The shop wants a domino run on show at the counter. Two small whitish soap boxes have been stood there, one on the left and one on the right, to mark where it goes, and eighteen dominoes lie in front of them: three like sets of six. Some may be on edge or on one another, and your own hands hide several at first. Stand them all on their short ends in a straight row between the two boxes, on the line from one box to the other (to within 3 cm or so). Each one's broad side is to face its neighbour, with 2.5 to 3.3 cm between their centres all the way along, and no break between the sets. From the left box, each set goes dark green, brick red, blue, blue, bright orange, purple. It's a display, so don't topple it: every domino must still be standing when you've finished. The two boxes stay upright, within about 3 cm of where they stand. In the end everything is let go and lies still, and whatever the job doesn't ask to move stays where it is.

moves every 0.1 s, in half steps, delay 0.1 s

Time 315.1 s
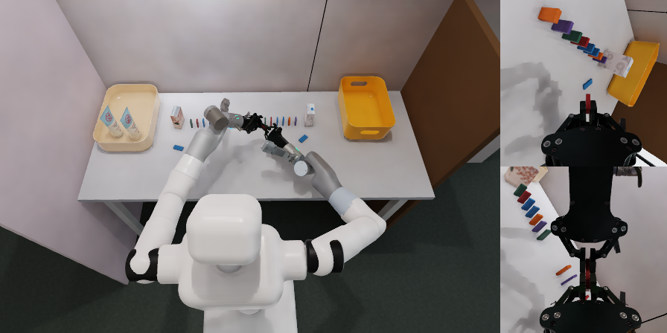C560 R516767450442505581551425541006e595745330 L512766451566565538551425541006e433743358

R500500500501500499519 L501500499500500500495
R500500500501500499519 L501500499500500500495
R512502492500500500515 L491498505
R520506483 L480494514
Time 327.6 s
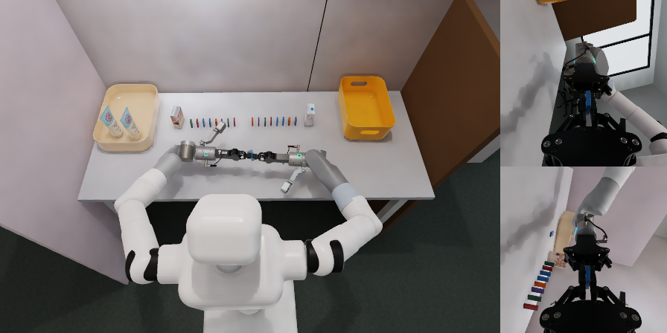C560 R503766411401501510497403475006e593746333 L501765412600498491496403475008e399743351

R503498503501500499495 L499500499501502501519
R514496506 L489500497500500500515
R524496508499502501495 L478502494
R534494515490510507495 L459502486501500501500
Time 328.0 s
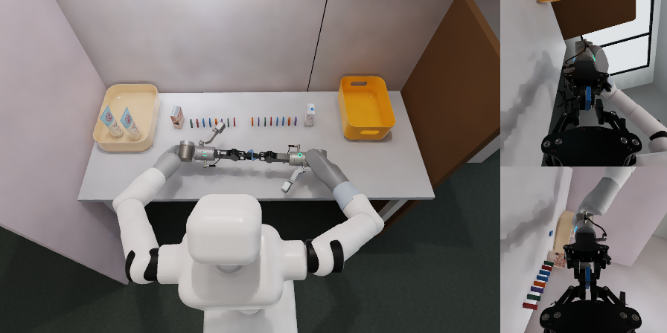C560 R504765412401500510497403475006e594744332 L498765411600498490496403475024e397742350

R536490521481518512495 L451502480503498503500
R526494530477522516495e512498483 L444500485501496504536
R515494536474522519495e506502489 L442500489503496506536
R502504537474522516495 L442500497507496507524
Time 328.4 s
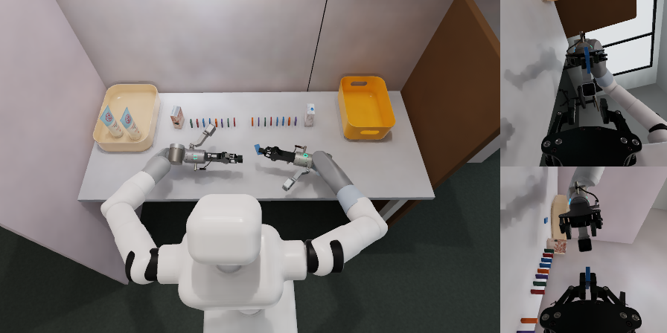C560 R509763418404491526506401491006e595745330 L488766408600502492499404473054e388740346

R495504538476522518495 L443500502508494509507e461474482
R489504535475522521495 L443500507507492510500e464472482
R488504536475522521495 L443506510508492514500
R486506535474522519495 L444508514511490514500
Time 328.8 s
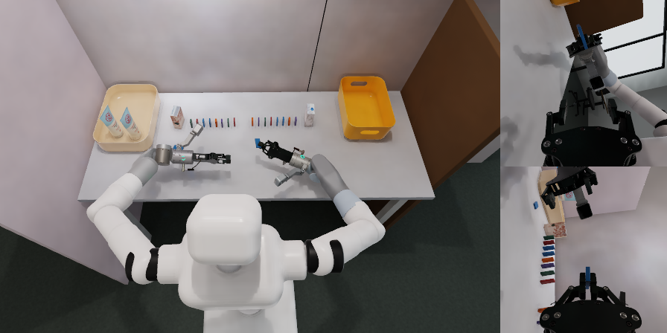C560 R508765427413485546522403510006e593749328 L474767409599511499510406467060e380735340

R486504535474522519495 L444506517512490516500
R485504534475522521495 L444508520512488519500
R485506534475522521495 L447506523515488519500
R484508532475522521495 L449506521517486520500
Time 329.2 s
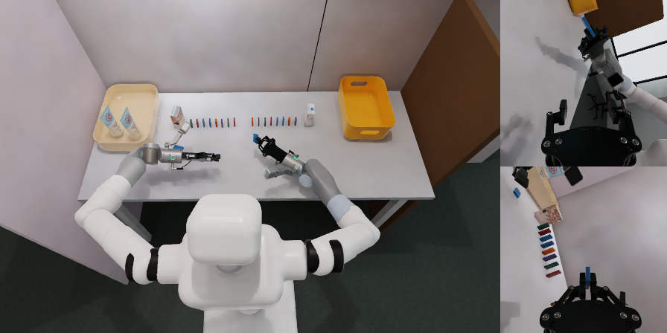C560 R506766434423484561536409522006e590753326 L465769413597522507523411461060e375732336

R485508534475522521495 L449506524515484522500
R482508534475522521495 L449506524516484523500
R484506535475522521495 L450508526521484525500
R484506532474522522495 L451510527521484527500
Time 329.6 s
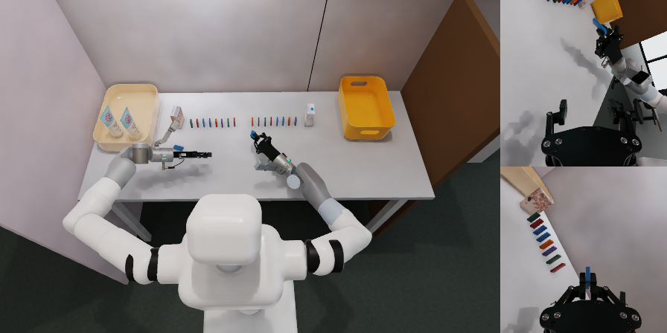C560 R503769443439488578555423531006e583759326 L452773419588540525547425454060e369728330

R485508534475522521495 L451510527521482527500
R485510534475522521495 L454508527521482527500
R486508535475522521495 L454512527521482527500
R485508534475522521495 L457512527521482527500
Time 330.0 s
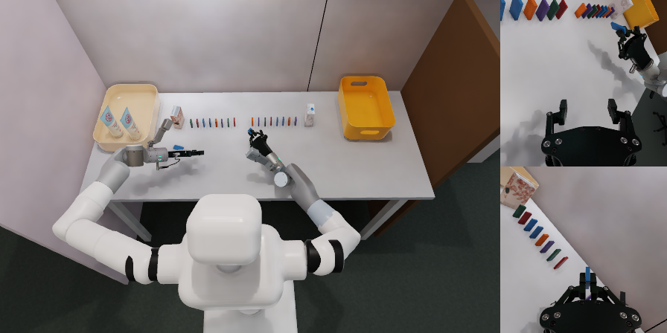C560 R500773450454497589571438534006e575763327 L442776426574552544568444452060e365726324

R485508534475524521495 L457514527519482526500
R486510535475524521495 L460516527518484524500
R486510535475522523495 L457520527518484524500
R491512537477522522495 L460522527516486523500
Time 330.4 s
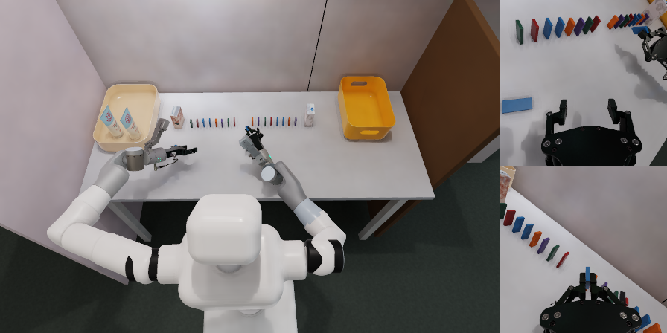C560 R497777456469509595584456531006e564766329 L432779433556557560582465455060e364725322

R492512538475524521495 L460524527514486523500
R493512537474524519495 L467522523514488520500
R492508532475524521495 L476520518514490517500
R497508528477524522495 L481518512510490516500
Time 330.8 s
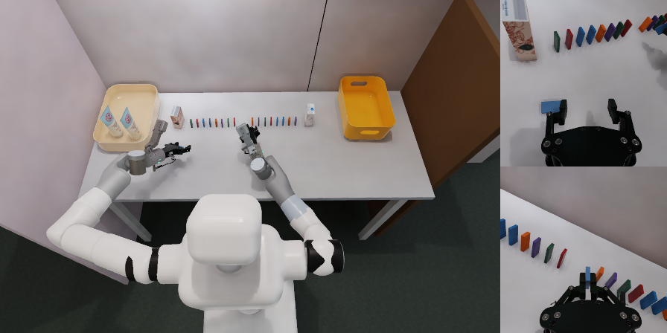C560 R496781462484524596594474522006e551767333 L424783438541557571591483461060e364726321

R495508524474522522495 L487516510508490514500
R499508523474524522495 L491512511510492513500
R498504524475524521495e457474536 L493514510508494512500
R497508523475522521495e465468542 L490514510507496510500
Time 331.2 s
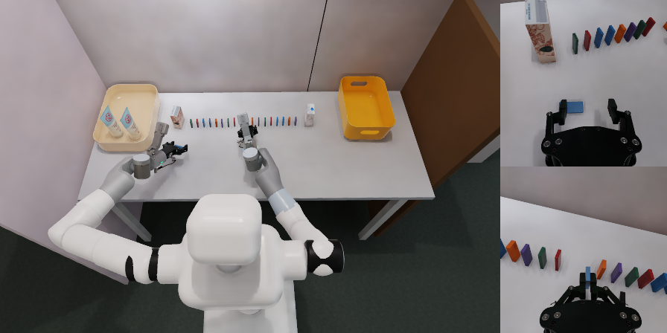C560 R496785466494539592599491511006e541764337 L421785440532556577594493466060e364727321

R501502524480520517495 L491516508504496507500
R498498516488512511495 L494512506
R500500514494506506495 L494510506501498504500
R504506513494506503495e508480526 L490508507
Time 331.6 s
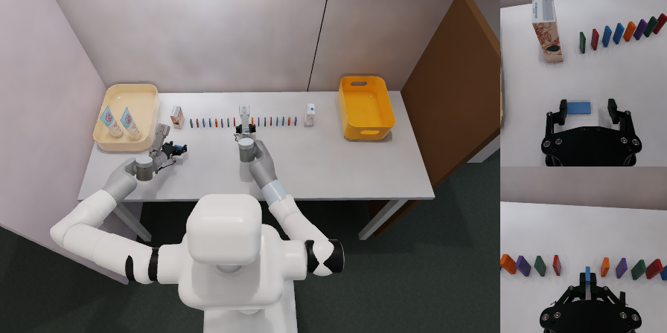C560 R496786469498548588600499502006e536760343 L419787442527555579595498468060e365728322

R504504516496506504495e513476529 L491510505503498503500
R507496516 L494508506e503512497
R507500513 L497510503
R504506513 L493508504
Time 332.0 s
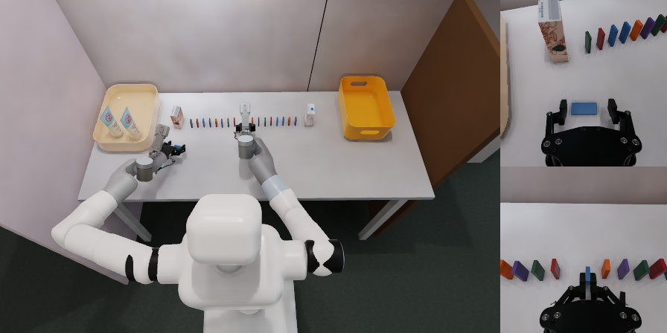C560 R496787471500550587600501500006e537757346 L418789443526554580595500469060e365729322

R503504511e512484519 L491508505
R500500506e514488514 L496502504
R508494506
R506498503
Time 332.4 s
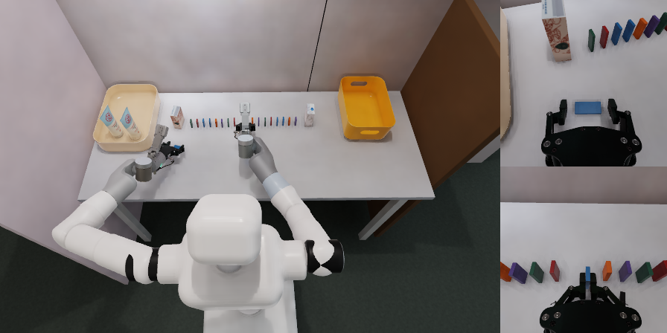C560 R496787472500550587600501500006e538755348 L416789443526554580595500469060e365729322

R503500503
R503498503
hold
hold
